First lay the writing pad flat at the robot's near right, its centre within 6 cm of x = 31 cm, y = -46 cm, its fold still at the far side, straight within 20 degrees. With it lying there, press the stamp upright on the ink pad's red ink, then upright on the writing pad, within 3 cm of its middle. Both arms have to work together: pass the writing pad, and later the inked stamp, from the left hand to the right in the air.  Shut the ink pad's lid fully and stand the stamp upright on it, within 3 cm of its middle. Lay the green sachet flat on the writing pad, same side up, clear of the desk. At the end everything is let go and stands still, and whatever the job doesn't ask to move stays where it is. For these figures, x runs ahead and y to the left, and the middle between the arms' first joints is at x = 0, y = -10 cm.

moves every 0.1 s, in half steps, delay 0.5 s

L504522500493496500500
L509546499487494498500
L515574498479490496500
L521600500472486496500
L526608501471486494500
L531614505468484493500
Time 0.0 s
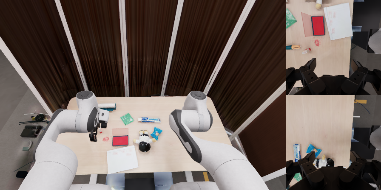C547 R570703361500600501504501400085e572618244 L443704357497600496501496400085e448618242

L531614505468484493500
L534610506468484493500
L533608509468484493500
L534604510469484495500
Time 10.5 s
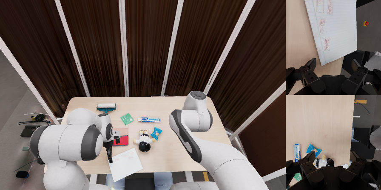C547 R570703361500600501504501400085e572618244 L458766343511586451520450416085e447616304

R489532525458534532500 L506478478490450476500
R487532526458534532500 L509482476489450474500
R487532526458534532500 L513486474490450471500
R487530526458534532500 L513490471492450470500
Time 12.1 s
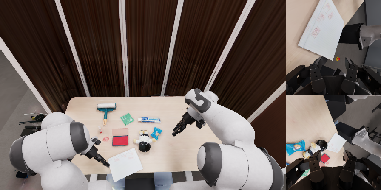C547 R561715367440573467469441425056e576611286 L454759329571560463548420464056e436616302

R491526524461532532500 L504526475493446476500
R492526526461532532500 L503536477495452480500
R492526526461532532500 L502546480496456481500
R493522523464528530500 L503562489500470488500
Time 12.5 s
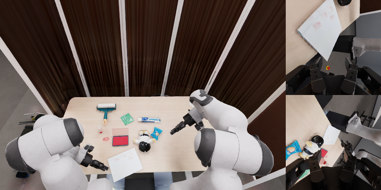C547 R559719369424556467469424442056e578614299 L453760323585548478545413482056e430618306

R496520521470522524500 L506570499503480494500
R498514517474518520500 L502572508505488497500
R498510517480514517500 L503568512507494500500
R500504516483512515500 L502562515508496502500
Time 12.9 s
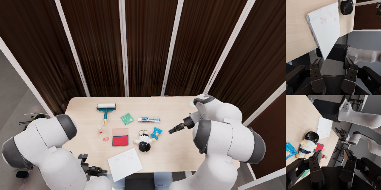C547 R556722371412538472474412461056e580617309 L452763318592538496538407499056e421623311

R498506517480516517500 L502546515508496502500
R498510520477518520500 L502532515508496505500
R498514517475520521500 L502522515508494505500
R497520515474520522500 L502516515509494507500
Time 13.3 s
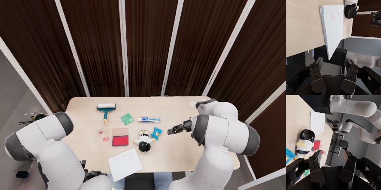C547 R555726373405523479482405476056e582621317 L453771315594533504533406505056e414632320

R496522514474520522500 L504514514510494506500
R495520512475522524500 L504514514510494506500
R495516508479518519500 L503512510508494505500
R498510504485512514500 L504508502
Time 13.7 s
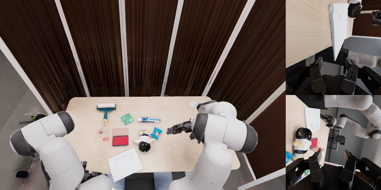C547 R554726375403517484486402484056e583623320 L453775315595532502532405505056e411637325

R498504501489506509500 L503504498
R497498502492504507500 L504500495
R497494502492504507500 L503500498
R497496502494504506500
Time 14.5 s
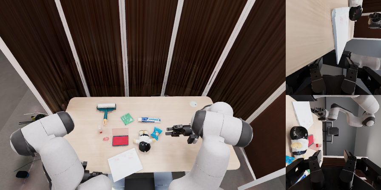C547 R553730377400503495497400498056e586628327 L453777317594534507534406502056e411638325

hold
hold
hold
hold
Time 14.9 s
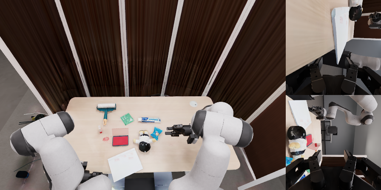C547 R553729377400501496499400500056e586628327 L453777317594534507534406502056e411638325

hold
L510498501
L522498501
L539498503
L552498502
L553498499
L547496498
L537496497
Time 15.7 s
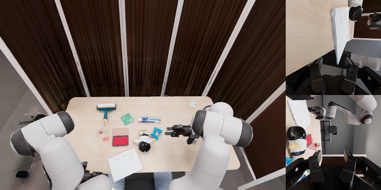C547 R553729377400501497499400501056e586629327 L453777317594534507534406502056e411638325

L528496497
L524496497
L522496498
L517496497
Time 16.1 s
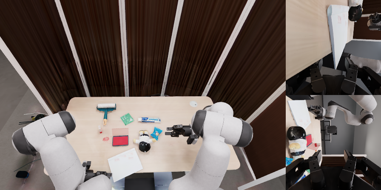C547 R553729377400501497499400501056e586629327 L461778318594533508533406503056e412638326

L512496497
L508496498501504502460
L506494499501504502460
L504492500501504502460
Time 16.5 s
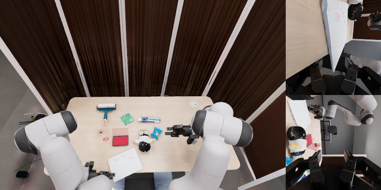C547 R553729377400501497499400501056e586629327 L464778318594533508533406503056e413638327

L504492500501504502460
L504490500501504502474
L503490501501502502485
L500490500499502503487
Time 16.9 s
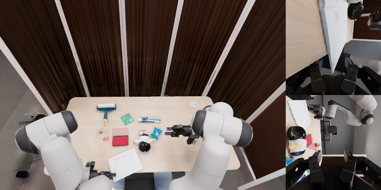C547 R553729377400501497499400500056e586629327 L465778318594533508533406503048e414638327

L498490501499502503487
L498464504500502493487
L498436508502502483490
L497412511501502474490e515464466
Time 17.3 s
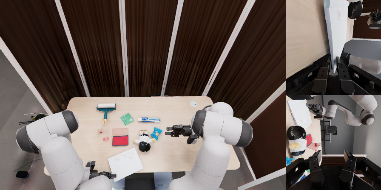C547 R553729377400501497499400500056e586629327 L466777318594533507533406503013e414638327

L490400511499502470490e512460458
L488390512497504467491
L487416505496506477493
L495414515497506483493
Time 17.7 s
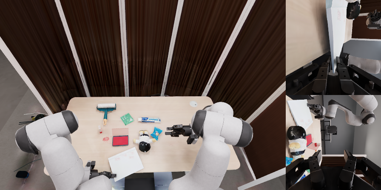C547 R553729377400501497499400500056e586629327 L467775318595531508531405502011e415637326

L500410523496506489493
L506398529496506489493
L507412519496508493493
L516414523495508496493
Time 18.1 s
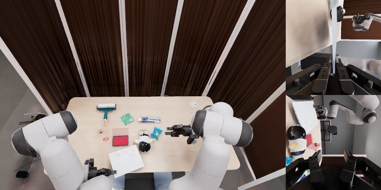C547 R553729377400501497499400500056e586629327 L468762321598516510516401499007e416632322

L523414528496510498493
L530410540495508496493
L526426533496508498493
R490500499 L531434545495514496493
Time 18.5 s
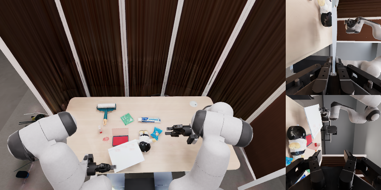C547 R553729377400501497499400500056e586629327 L468754327599512511512401499007e419628317

R480500498 L534440554494520494493
R470500497 L537442567492526491493
R460500498 L537450583493532488493
R452500498 L534458589493536488493
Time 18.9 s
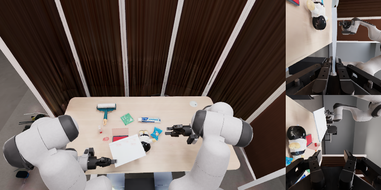C547 R553729377400501497499400500056e586629327 L470744332599511509511401499007e425621309

R450502494 L531468588493534488493
R457502493 L524480572491528489493
R472500491 L519490561490524487493
R484500493 L513492550488520488493
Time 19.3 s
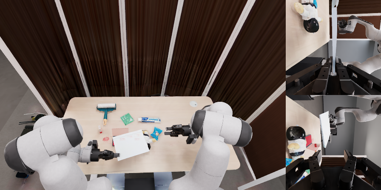C547 R551729377400501495499400500056e585629327 L474737340600510501510400498007e431618305

R492500495 L509492543489518490493
R495500496 L506492538490516492493
R495500496 L504490530490516492493
R495500496 L503488524490514494493
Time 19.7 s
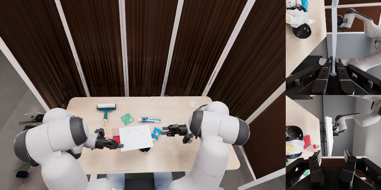C547 R545729377400500494500400500056e583628328 L479731352599507486507400495007e433620311

R495498496 L500490521490514494493
R496498498 L499490519490514494493
L498490517491514496493
L499492514491512496493
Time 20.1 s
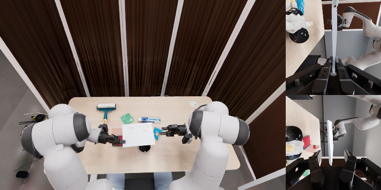C547 R544730377400501494499400500056e583628327 L482731358598504479503400496007e433623317

L495492508491512496493
L494494501491510496493
L493494500492510498493
L492494498490508499493
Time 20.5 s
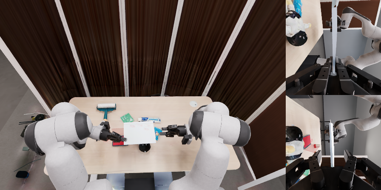C547 R544729377400501496499400500056e583627326 L483730361597502477501400496007e433625320

L491494496492508498493
L491496496493508500493
L490500494496508500493
L492502495
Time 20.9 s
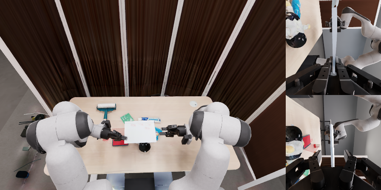C547 R544729377400501497499400500056e583627325 L484730363597502475501400496007e433626321

L494502497
L496500498
hold
hold
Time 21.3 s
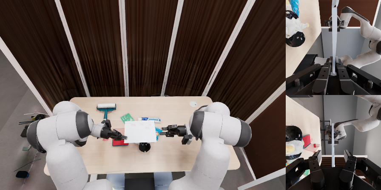C547 R544729377400501497499400500056e583627325 L484729363596500473499400499007e432627322

hold
hold
R488502500
R477502500
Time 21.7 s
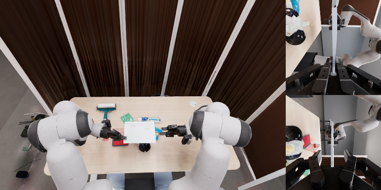C547 R544729377400501497499400500056e583627325 L483730363596500471500400500007e432627323

R458500499
R441502498
R436502494
R437502491
R449498488
R462496490
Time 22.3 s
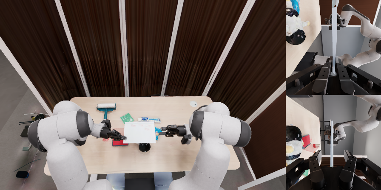C547 R542729377400501497499400500056e582627325 L483730363596500471500400500007e432627323

R471494489
R476492491
R481492491501502497460
R485492490501502497460
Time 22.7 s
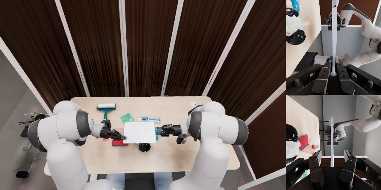C547 R534730378400500496500400500056e580627326 L483730363596500471500400500007e432627323

R487492489501500497460
R489492490501502497460
R489492490501502497475
R489492490500502496484
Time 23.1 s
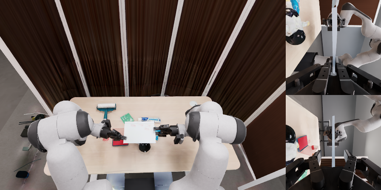C547 R531730378400500496500400500056e579627326 L483729363596500471500400500007e432627323

R488492488500500496493
R488490491501500497493
R490492492501500497493 L502500499500500500540
R491494493 L503500501500500500540
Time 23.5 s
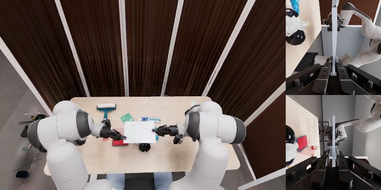C547 R530730378400499496501400501007e579626326 L483729363596500471500400500007e432627323

R491496493 L503500501500500500540
R495496496 L501502502500500500532
L472502512500498500520
R506496503 L444502519500498500508
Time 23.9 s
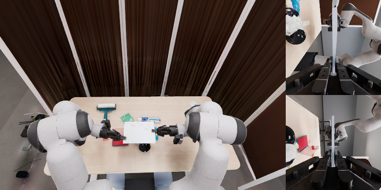C547 R529730377400501496499400500007e578626325 L482729363596500471500400500007e432627323

R534498506 L423502531506504499500
R557498506 L409504539511510496500
R581498503 L418508541519516493500
R598496498 L434518541524522490500
